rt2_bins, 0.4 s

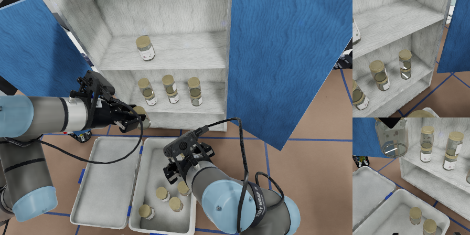R 378 -84 332, 56 43 -71, 61 -79 1, 72. L 464 40 435, 49 -45 -75, -67 -74 0, 48. Camera 149 -198 923, 51 20 -84, 10 -98 -18

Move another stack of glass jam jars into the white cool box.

0 171 152 166 129 126 96 46 64 125 59 127 128 54 233
